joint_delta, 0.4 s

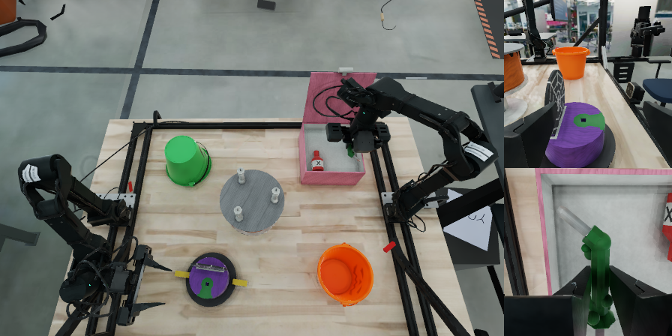R joints -55 88 68 -73 -4 -144, 202 -306 137, -8 4 -100, 3 100 4, 14. L joints -78 86 16 53 -72 -16, -220 246 157, -10 -99 -9, -99 10 0, 74. Camera -254 5 919, 44 1 -90, -1 -100 -2

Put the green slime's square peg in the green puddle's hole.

R528469482520508545486 L500500500500500500501
